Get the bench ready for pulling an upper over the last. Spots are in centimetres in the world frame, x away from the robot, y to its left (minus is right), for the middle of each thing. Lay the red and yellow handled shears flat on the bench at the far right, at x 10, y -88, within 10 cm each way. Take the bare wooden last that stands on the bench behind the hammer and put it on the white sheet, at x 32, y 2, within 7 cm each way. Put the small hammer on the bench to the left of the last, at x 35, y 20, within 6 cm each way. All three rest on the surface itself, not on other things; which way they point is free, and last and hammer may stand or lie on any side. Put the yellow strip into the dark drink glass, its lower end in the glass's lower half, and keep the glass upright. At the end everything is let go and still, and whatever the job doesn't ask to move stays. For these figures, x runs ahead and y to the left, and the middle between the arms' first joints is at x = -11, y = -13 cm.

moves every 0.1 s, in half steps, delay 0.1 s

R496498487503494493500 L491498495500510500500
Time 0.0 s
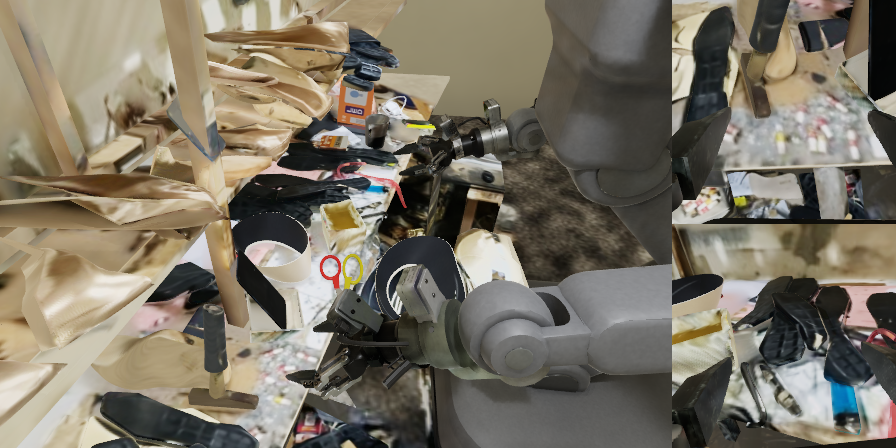C539 R536645481404528496496499600089e680569491 L488643351423556530537501593088e634585326

R490494475504488489500 L484496491498520502500
R477478449507476481493e487492565 L465494474497536505489
R472474430511468472493e475498579 L456494467496548503489
R461456413513462469490 L443496455492552503483
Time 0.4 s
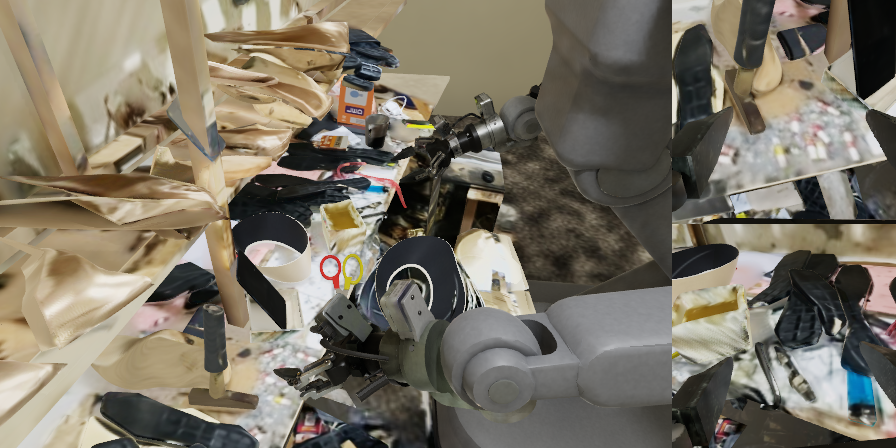C539 R535647475411543487484496599086e678569498 L484641350430555546556502583083e624582317

R457454406513458467493 L441498464494556503488
R450452397511462468489 L427506476494554503488
R446456390510468466492 L410510487494552503492
R446464375507482472488 L419512502496540503494
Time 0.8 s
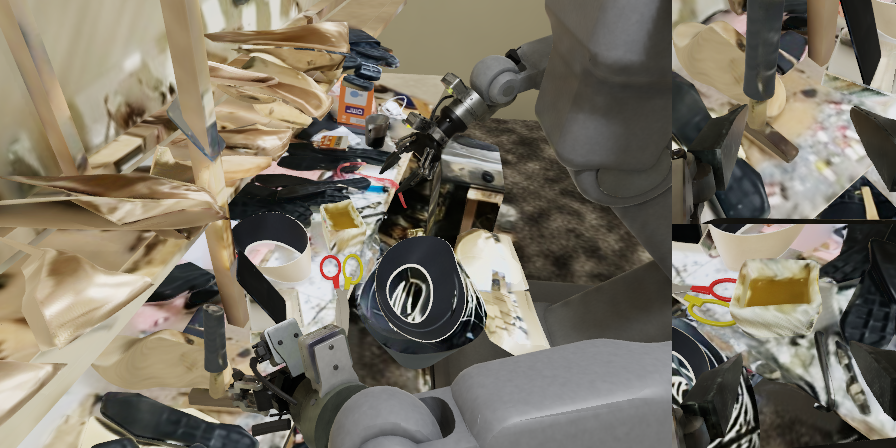C539 R531644460430566473460496592076e667576509 L474640346450555567583507556068e599578306

R462492375519484468491e102494677 L428508504498526502500
R481524369522504464487e136524553 L464508504500512500500
R485548379526520465491e216568432 L484502499
R486564374527536469488e296598341 L499504496
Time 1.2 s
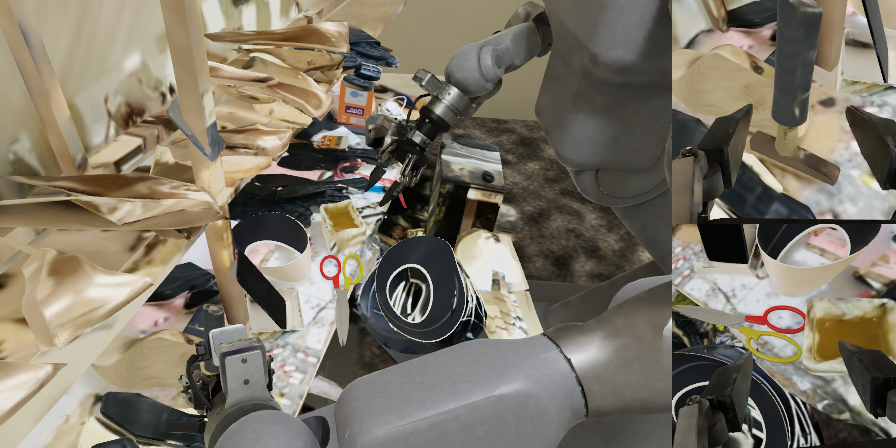C539 R522637437441574468459506591062e620584533 L461642348465555576593510536063e573578311

R483560357520546474492e357604283 Le498486488
R478566372511548482492e406576295 Le498484486
R471568402505540491500e447538345 L501502496
R468570469505532495500
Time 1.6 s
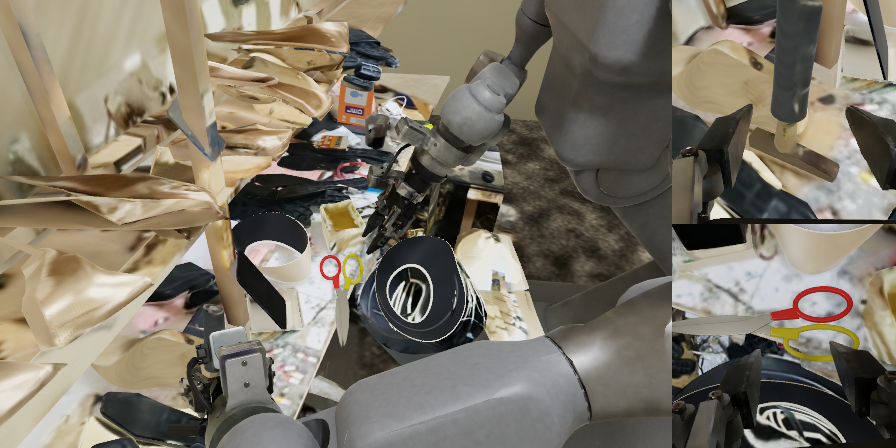C539 R517650413449586496492500600049e592600500 L461642347465555576593509536063e572576310

R473562495502524498500
R485536505502512500500
R496516503e491498497
Re492498503
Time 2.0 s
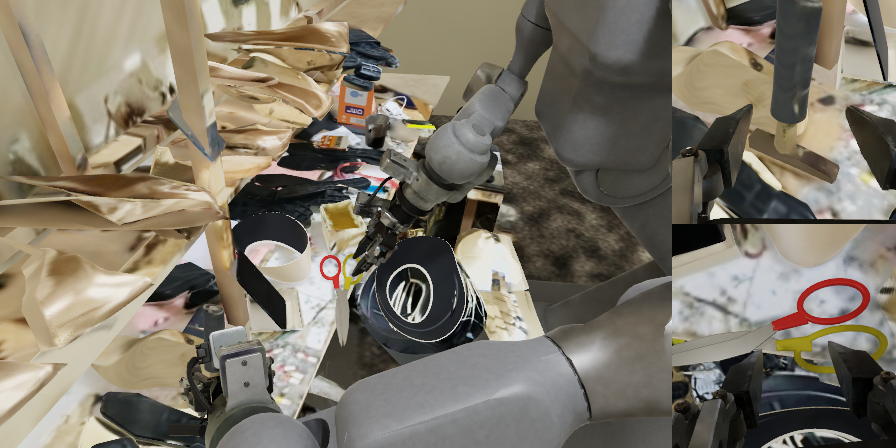C539 R512659410450587504506499600048e590602489 L461642348465555576593509536063e572576309

hold
R501504506
R501504504
hold
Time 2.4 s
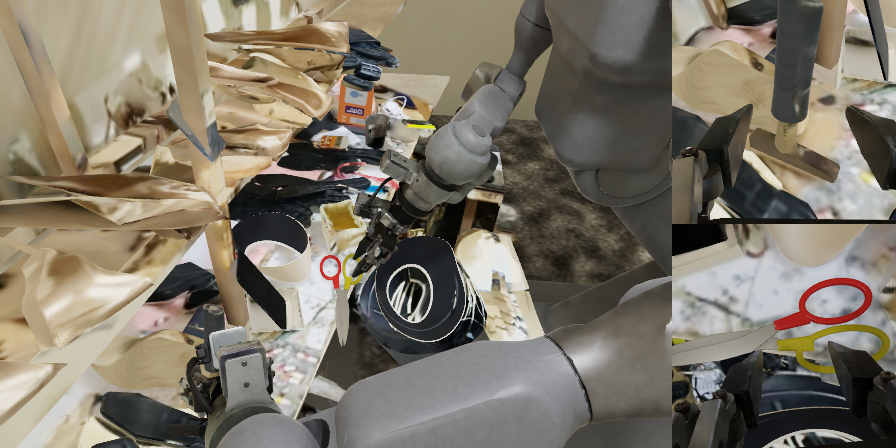C539 R512659410450587504506499600048e589602489 L461642347465555576593509536063e572576309

hold
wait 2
R494518501 L490510514498504500500
R488536500 L482520527498508500500
R486544502 L479526542502510498500
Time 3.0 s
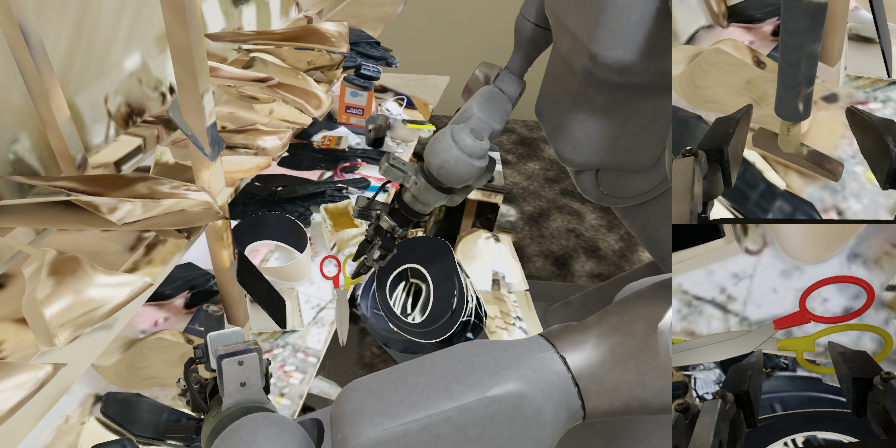C539 R511662410450587504506499600048e588602489 L460643349466556576593510534063e570576310

R486542502500498498500 L481530542502506498500
R488532502e485494505 L484526535e473502519
R489526504 L487524533e482500511
R492514503500500502460 L495516519498502498460
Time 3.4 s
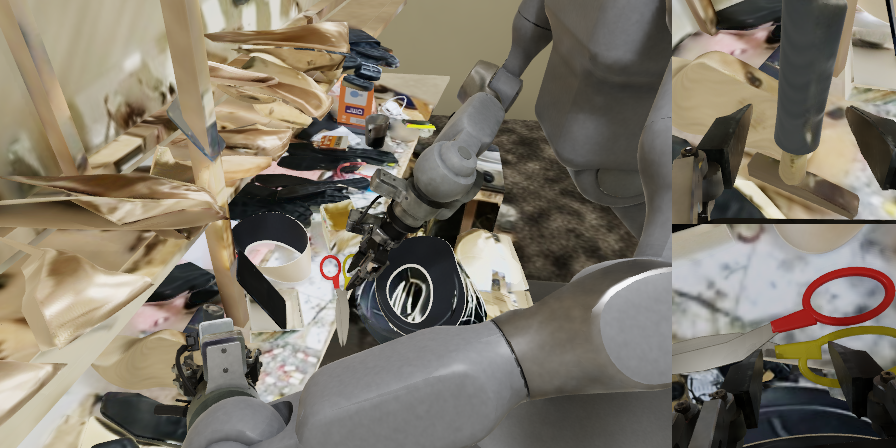C539 R509669411451587503505499600048e587601490 L456649356469556577595509531063e563577315

R498506502500500502460 L500506510500502500460
R502506500500500500464 L500502500500500500460
R504504499500500498483 L502502502500500500466
L500502502500500500467
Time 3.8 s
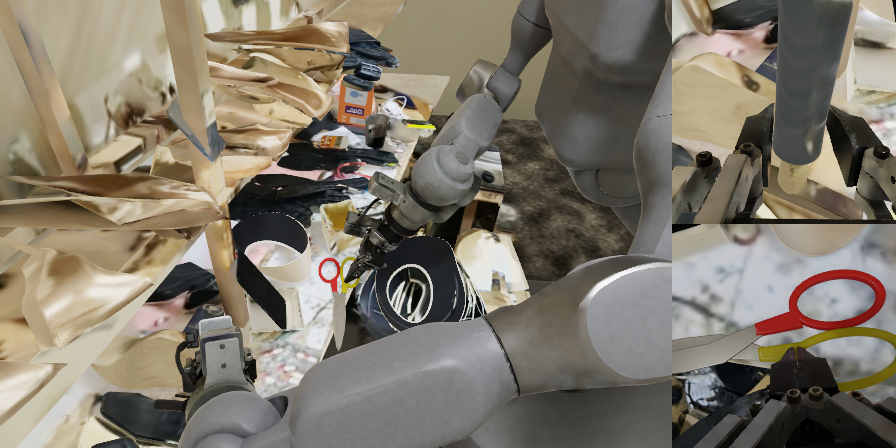C539 R508670411450587504506499600004e586601490 L455650358470556577595509531034e562577316

R502496498 L500500502500500500467
R507496495500492500500 L506490499500500498467
R517494491500482500500e487490529 L511482496
R526480487500476500500e483486542 L515474493
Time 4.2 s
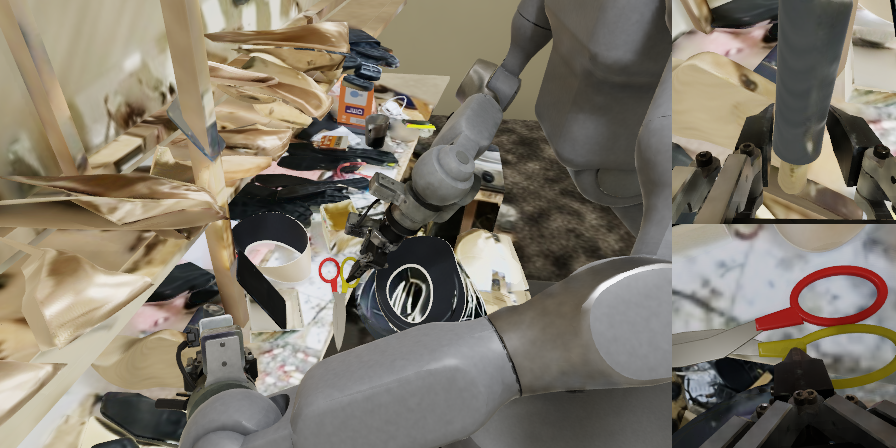C539 R509671411451587503504499600000e586601490 L456650358470556577595509531034e563577316

R526462485500472502500 L513468496
R518450487498482502500 L506476499
R509448492498494500500 L500488502e502488487
R503464493 L498492502e498488490
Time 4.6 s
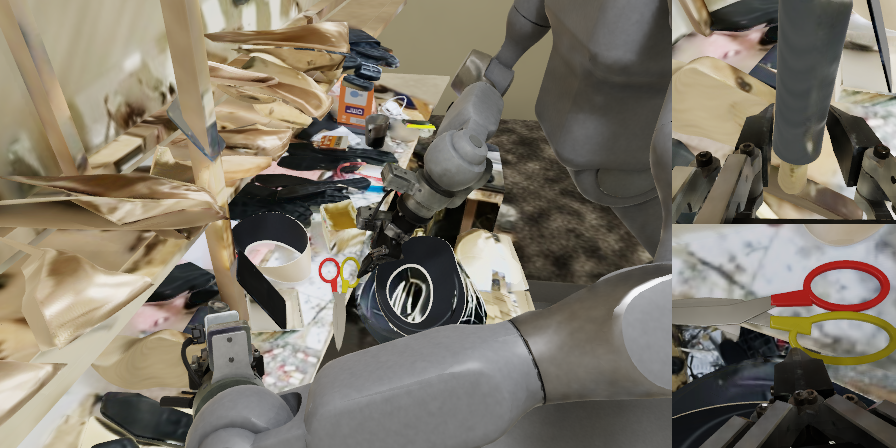C539 R514665410451587496488498599000e584599498 L459646356470557577595508531034e566576312

R497480494e487494506 L498494500
R499492496e487494506 L494490503
R498492498 L494490503
R500494498 L496492503
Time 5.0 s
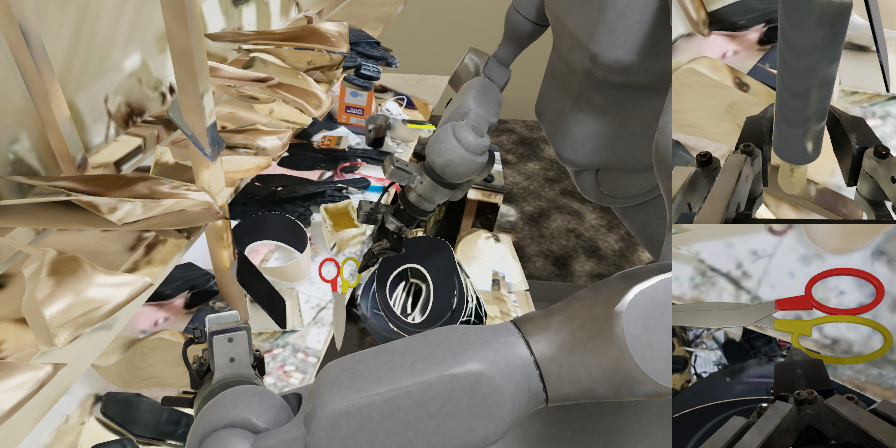C539 R514662409451587496488498599000e582598498 L459646356470557577595508531034e566575311

R499494496 L498496500
R500496498
hold
hold
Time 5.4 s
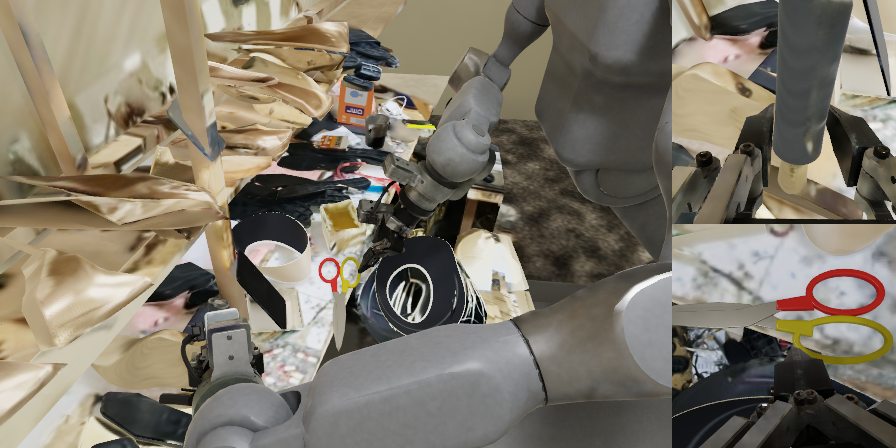C539 R514662409451587495488499599000e582598498 L458645357470556577595509530034e566575311

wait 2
R496504499500506500533
R490508500500510502533
R487512498500510500527
R490518504500512500523
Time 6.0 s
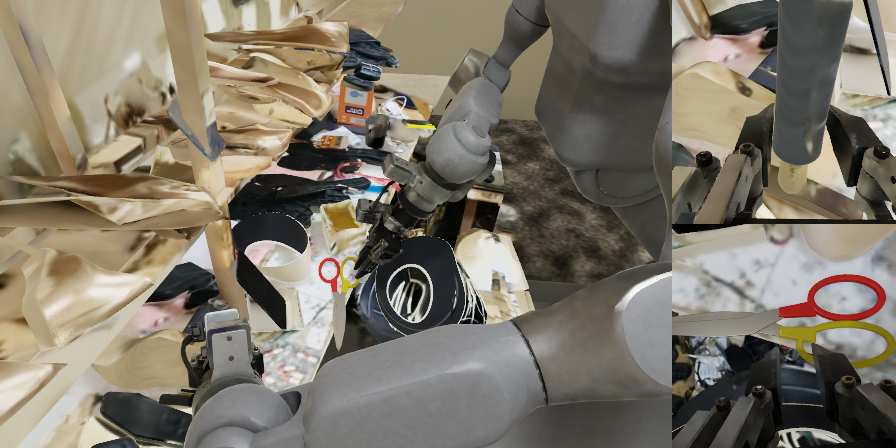C539 R513661408450587496491499600024e582598497 L458645357470556577595509531034e566575311

R490516502500512500516
R492518503502512498510e491500481
R492512503502508500500e488498490
R490510502502506502500
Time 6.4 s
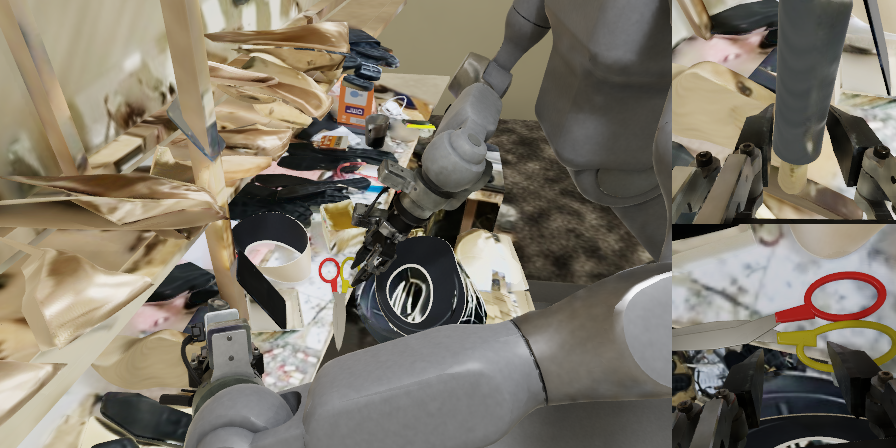C539 R511664408450587500500500600046e582599493 L458645357470556577595509531034e566575311

R490514502502510500500
R488516502502512500500
R490516504502506500500
R494520503
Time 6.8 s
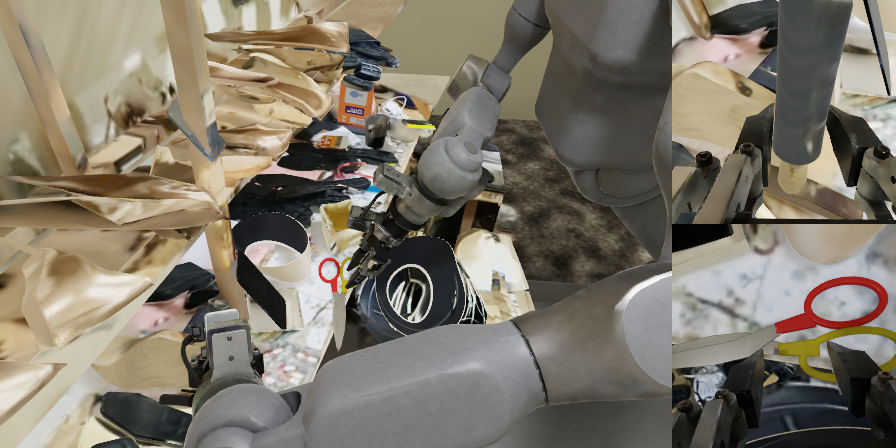C539 R509665408450586503505499600046e580599491 L458645357470556577595509531034e566575311

R492520503
R492518503
R492518503
R494516503
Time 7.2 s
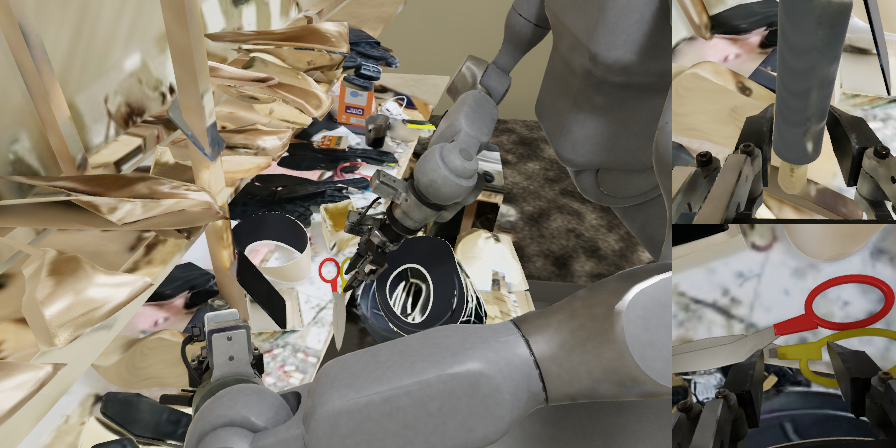C539 R508668408450587504506499600046e580599490 L458645357470556577595509531034e566575311

R497514505
R498512502
R498512502
R498512502e488496502
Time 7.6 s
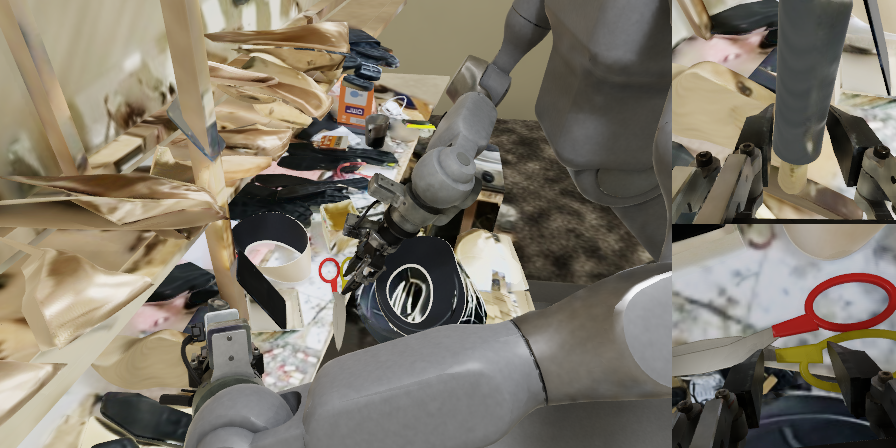C539 R507669408450586504506499600046e580599490 L458645357470556577595509531034e566575311

R498510502e489494504
R499510504
R499512506
R499514506
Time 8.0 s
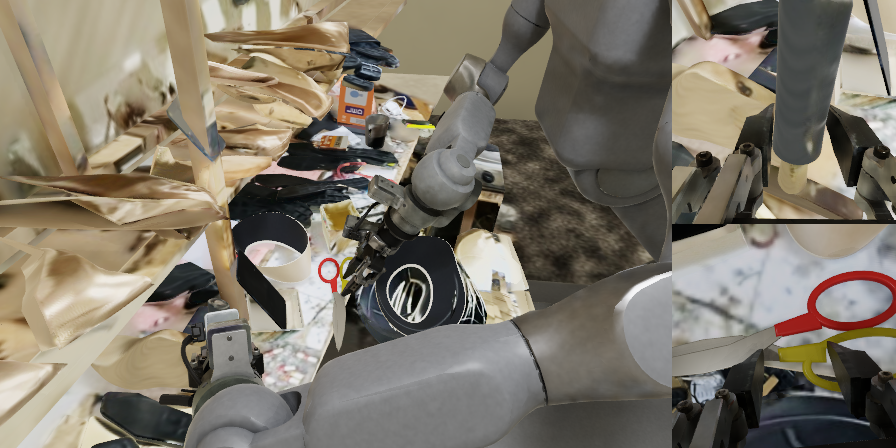C539 R507670408450586503506499600046e579599490 L458645357470556577595509531034e566575311

R500500500500500500500
R500500500
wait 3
R499500504502516498500
R499500508502534498500
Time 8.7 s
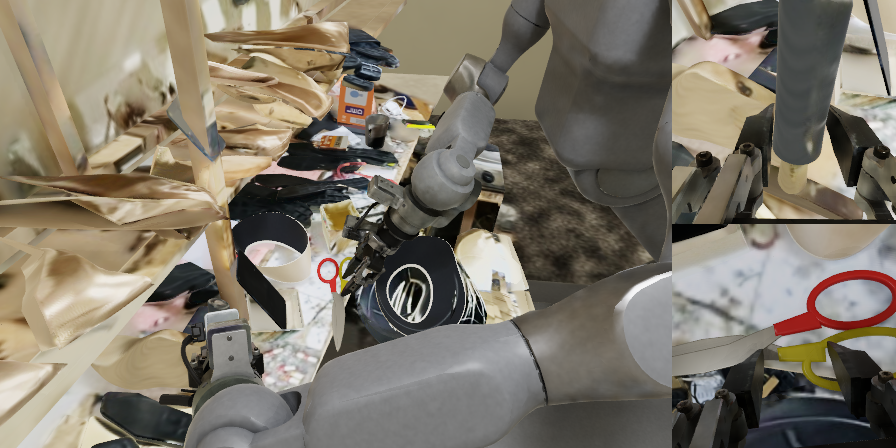C539 R507670408450586505508499600047e579599489 L458645357470556577595509531034e566575311

R502508502500522498500
R504516499500506498500
R501516506
R501512504
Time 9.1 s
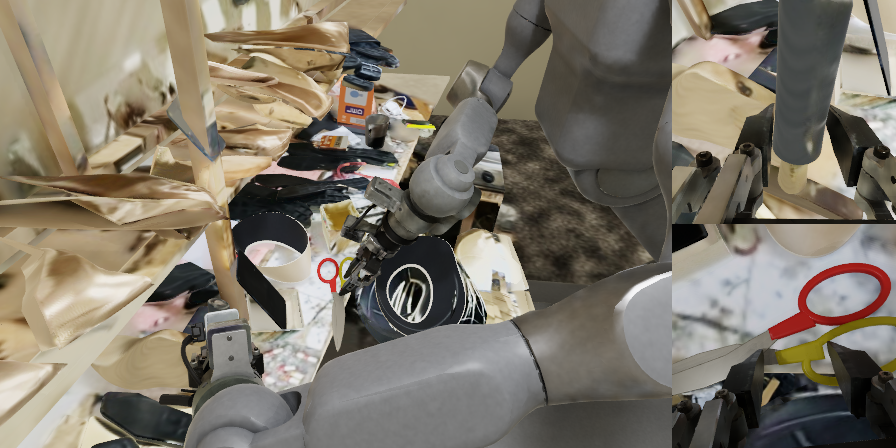C539 R507670408451587510520499598047e579600484 L458645357470556577595509531034e566575311

R500508502
R503508504
R503508504502500500460
R503508504502500500460
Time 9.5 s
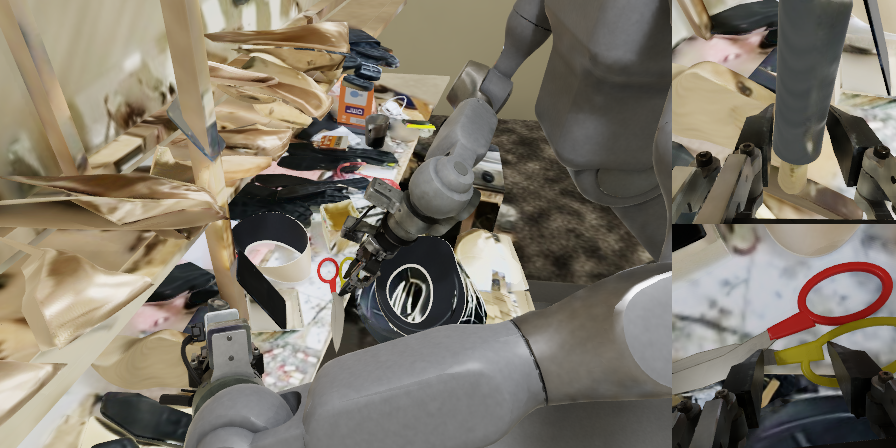C539 R506671408451587511520499598041e579600484 L458645357470556577595509531034e566575311

R502504502502500500465
R502504502500500498466
R502504502500500498466
R502504502500500500466
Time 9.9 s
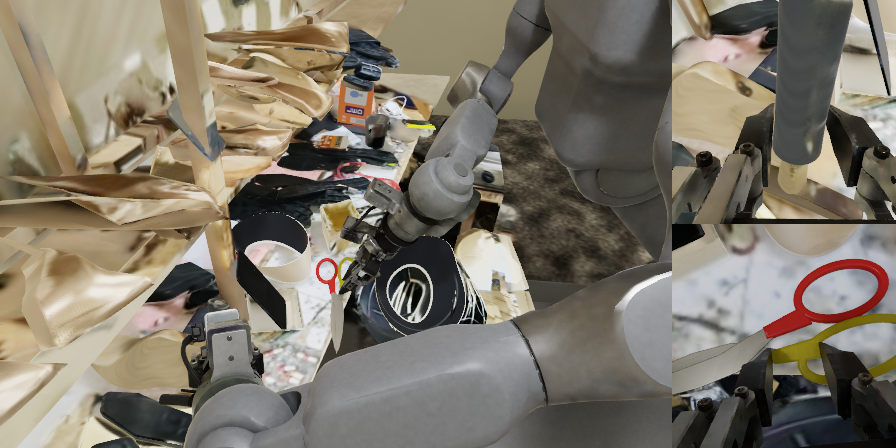C539 R506671408451587511520499598035e580600484 L458645357470556577595509531034e566575311

R502504502
R502504502
R502504502
R502504502
R502504502
R502504502
R502504502
R502504502
R502504502
R502504502
R502504502
R502504502
R504484499500498500490
R507464495500494500490
R506450489498492500490
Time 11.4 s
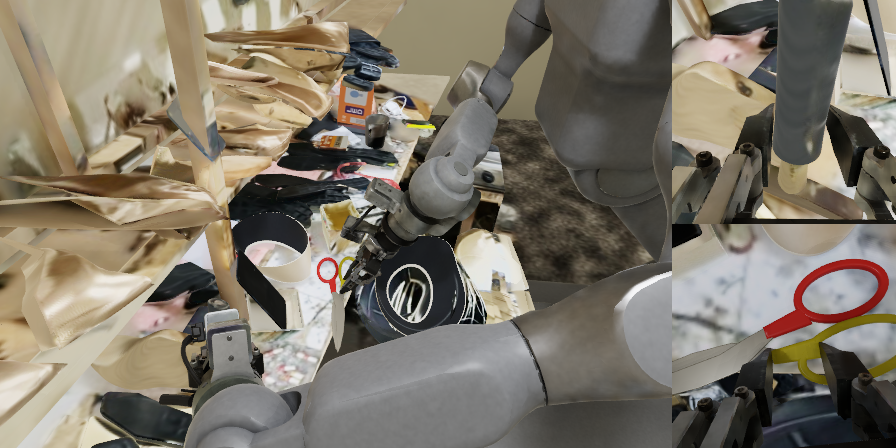C539 R507671408451587511520499598035e580600484 L458645357470556577595509531034e566575311

R503444483496490503490
R498460490498494502490
R497480494
R495488497
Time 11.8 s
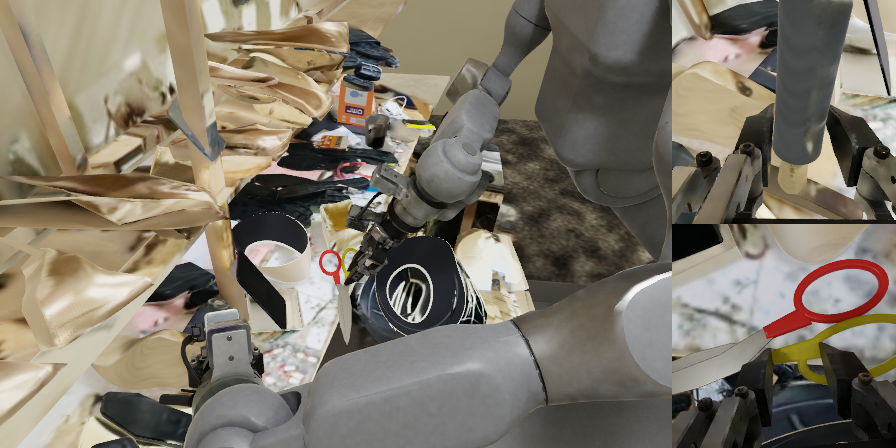C539 R509664407452587509515499599035e579599486 L458645357470556577595509531034e566575311

R495488495
R495488495
R495490495
R497492496
R498494498
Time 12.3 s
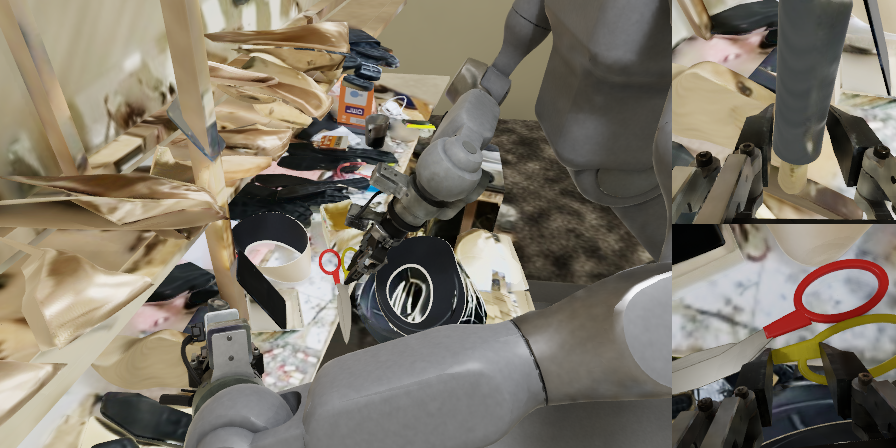C539 R509663407451587508515499599035e579599486 L458645357470556577595509531034e566575311

R498496498
hold
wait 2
R511476504500490502490 L517500505492510503490
R522454508500480502490 L535500512485518505490
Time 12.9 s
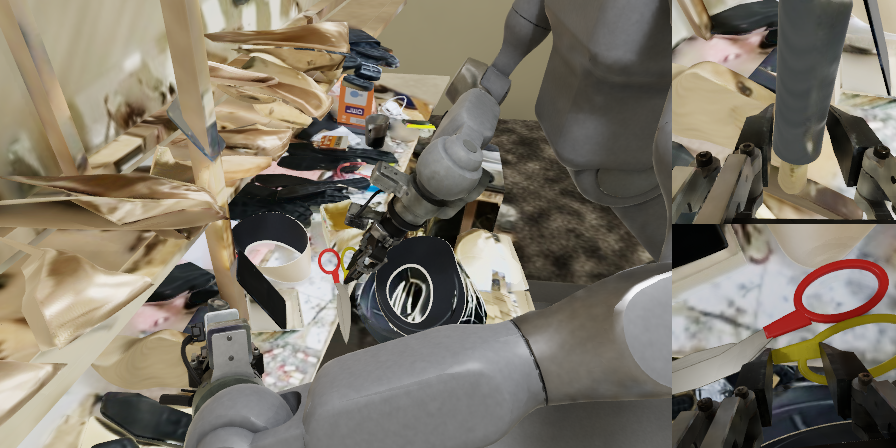C539 R509661407451587508513499599035e579599488 L459645356471557577595509529034e567574310

R537424528499470504490 L559502522473532507490
R544402545499464506490 L577504531465542510490
R533426573499484506490 L575504534462548517490
R518456590499504506490 L567510533463550521490
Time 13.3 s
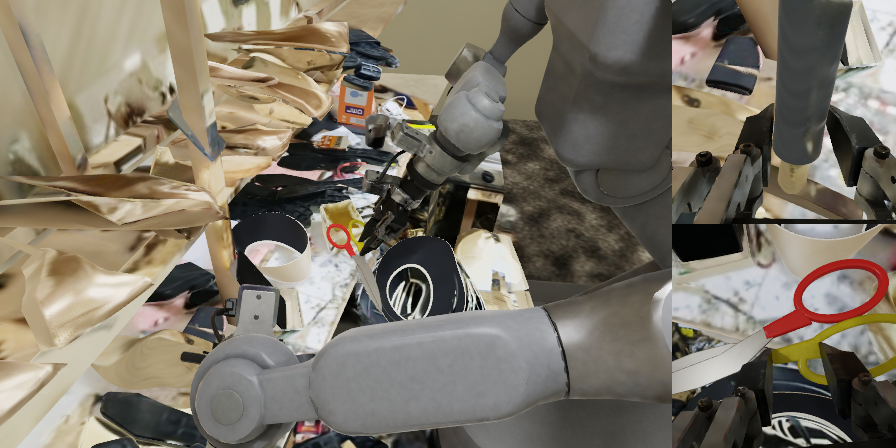C539 R515649412448586499495499600035e580597500 L468646358482569570598517509034e570571306

R509486574501510504490 L560514528465550522490
R506498546500508502490 L555516525468550524490
R506502544498510502490 L549522516468548528490
R504502558498516502490 L544528511471548529490
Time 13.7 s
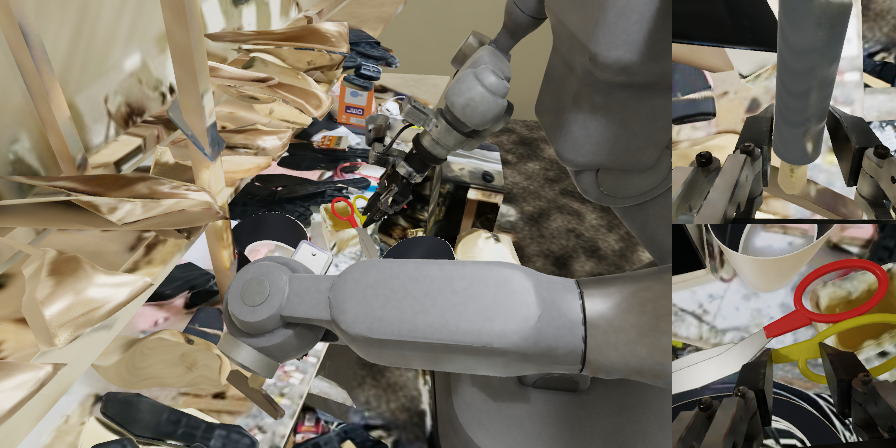C539 R517643427445583501499499600035e587594512 L481650362491585551587532463034e574566301

R514504593500526502490e594514518 L543534503475548531490
R521504620501536504490e636520509 L540536499477548532490
R543514633500544498490 L539544489478548534490
R548512634500546498490 L534550488481548534490
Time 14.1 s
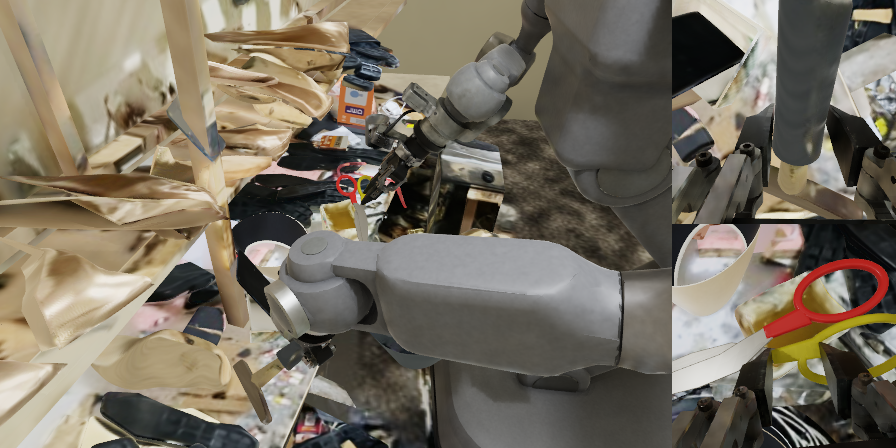C539 R518642447443581513520498598035e604595516 L487656360483591538559540430034e579562297

R555512632498550498490 L530552485487542531490e523472480
R557508632500550500490e633496461 L523550482489536528490e515470481
R559508630500548500490e620488465 L516544485493522517490
R561510627498546498490 L511540496497508505490
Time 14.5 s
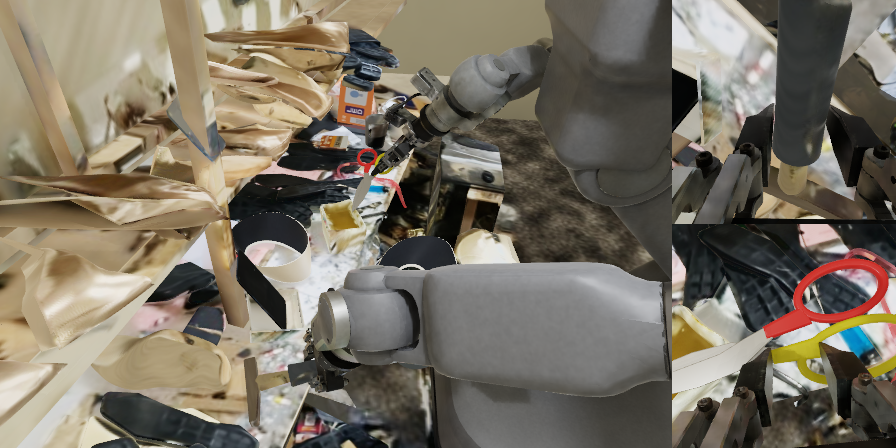C539 R526643473449580532552499586035e630596511 L490666357473590535526542413034e584558293

R559506630500540500490 L504520497498502502519
R557502632502534500490e589466489 L500502502500500502519
R559502630502526498490e596462481 L500498500500500500516e491484493
R567504630500526498490 L504502499500500500506e487484494
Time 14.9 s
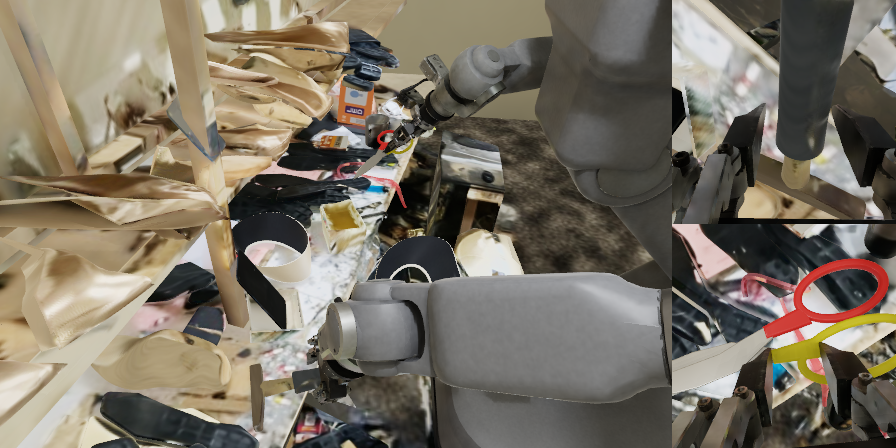C539 R536644499459580543572499569035e647590511 L491669357472589535524542412048e584558293

R566500633500520500490 L502502498
R564498633502516500490e578434515 L504504499
R566496635504510497490e577428509 L502504502
R572500632500508498490 L504504501
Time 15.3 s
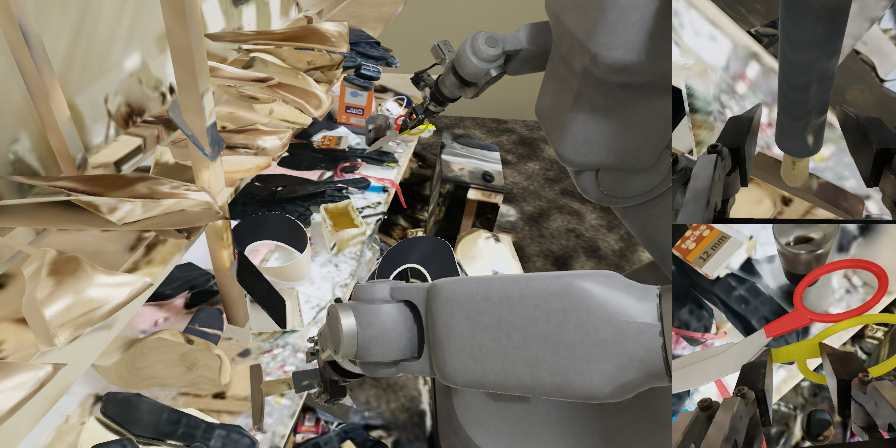C539 R548644524465581547580500560035e662578513 L491668356472589535524542412051e583556293

R572496636502506498490 L504504499
R575498637503504495490 Le489488496
R575504639503502493490 Le487486496
R574506644503500493490
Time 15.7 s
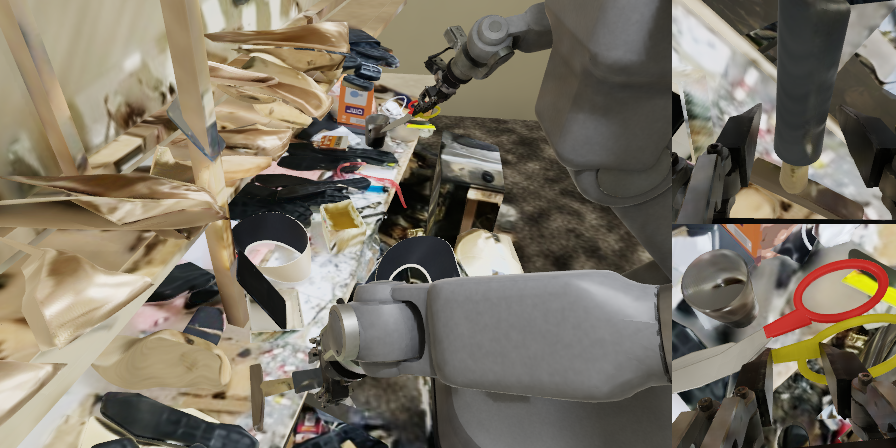C539 R559643547465582546581502559035e674561518 L492669357472589535524542412051e582555293

R568508647501498494490
R566508647501496494490
R559508650501492496490
R555512651501490494490
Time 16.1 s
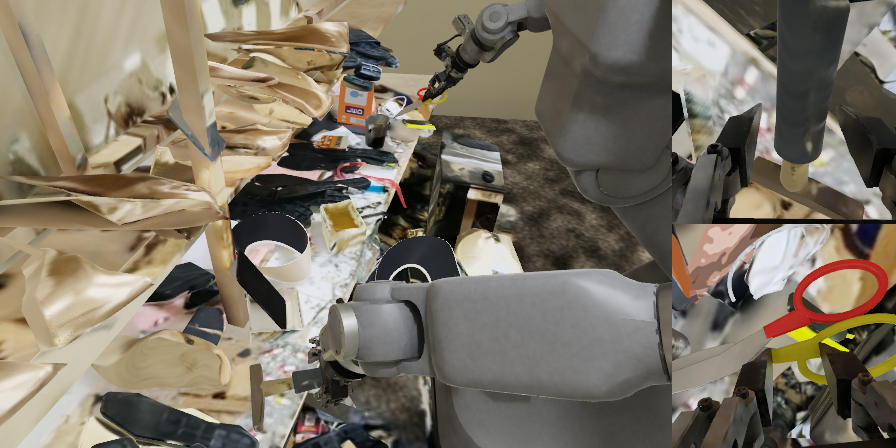C539 R568644570465583544579501562035e679549521 L491669356472589535523542412051e582555292

R551514654501486492490e473434568
R545514653501484494490e458432576 Le489488498
R545520655501484494490 Le487488498
R545526653501484492490
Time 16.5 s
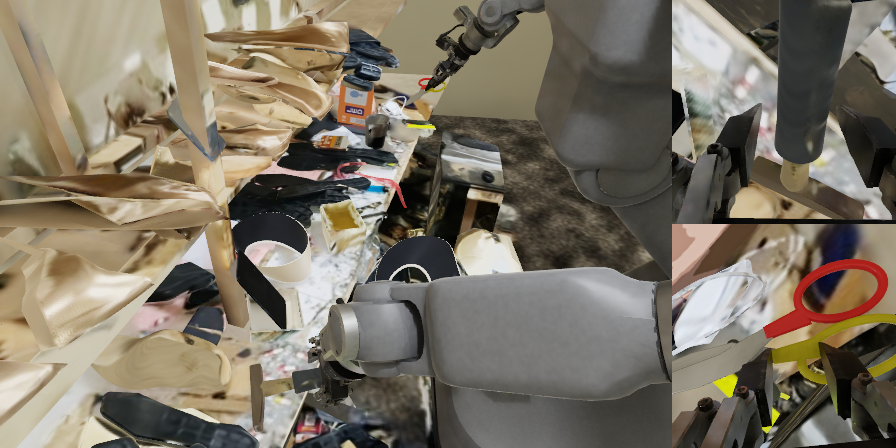C539 R575647597460584537570501571035e674538533 L491669357472589535524542413051e581554292

R538546648501482492490
R528564639501482494490
R524578605501488494490
R520580580501492494490
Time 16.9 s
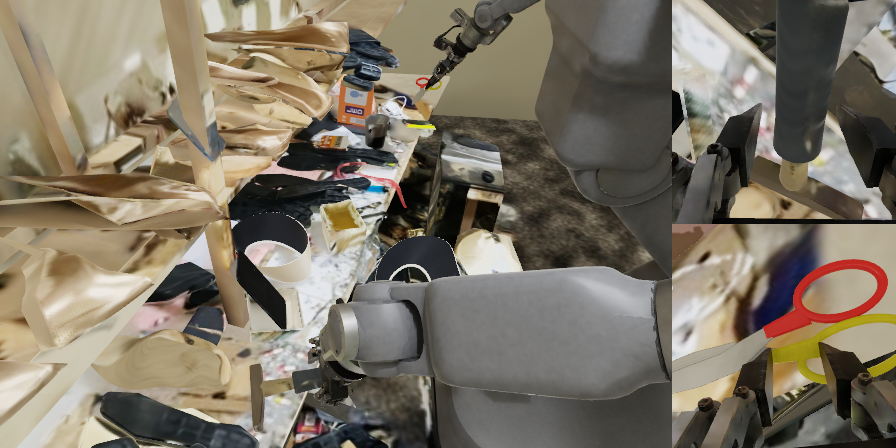C539 R580658624458586529557501582034e657537548 L492669356472589535523542412051e580553292

R509566541
R504544526
R500516512502502502514
R506500509502502500513 Le489490498
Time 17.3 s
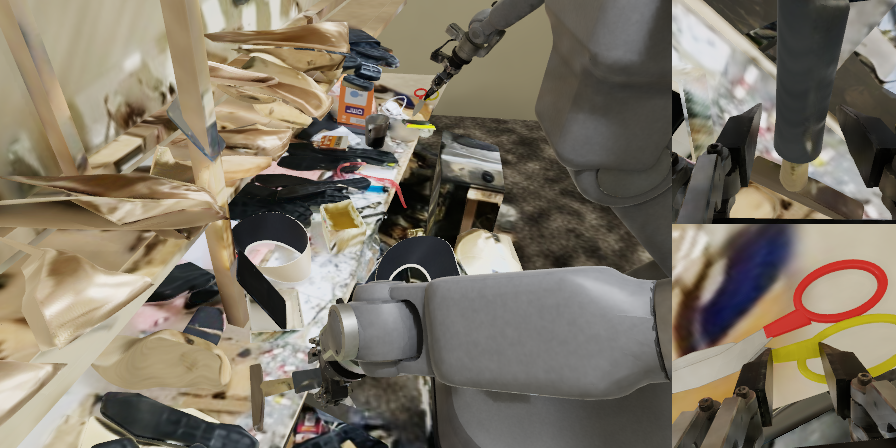C539 R581670631458587527554500584035e646545551 L491669356472589535524542412051e580553292

R506494511502502500511 Le489490498
R505498505
R505498503
R505498503
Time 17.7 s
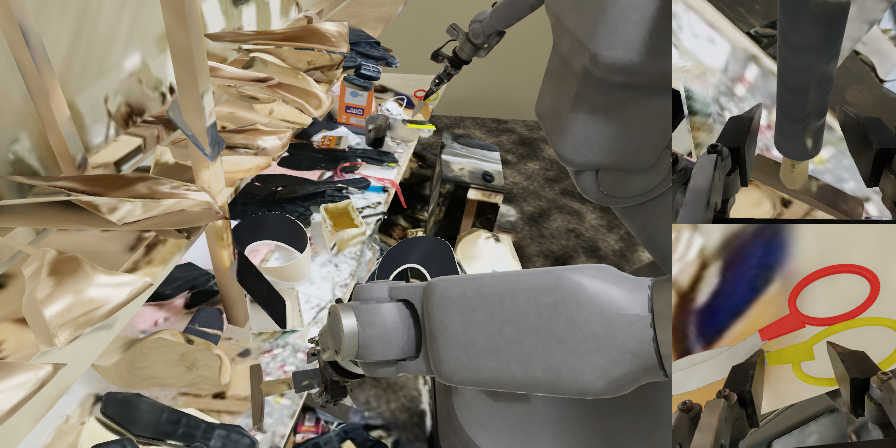C539 R582670632459587528555499584046e646546551 L491669356472589535524542412051e579552292

R505500503
hold
hold
hold
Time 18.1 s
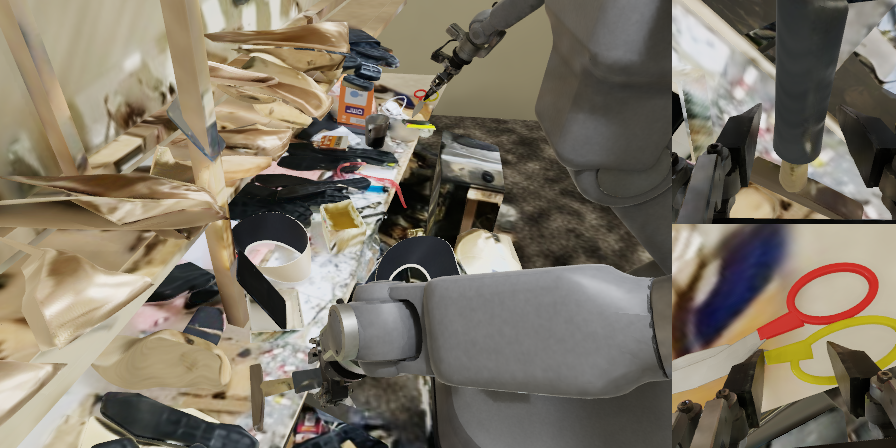C539 R582670632459587528555499583046e646546551 L492669356472589535523542412051e579552292

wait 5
R504474497501496506500 L508476490
R505446493504490511500 L515452481
R513444449508478523500 L507438483511486496500
R518454406512470534500 L503436491523470494500
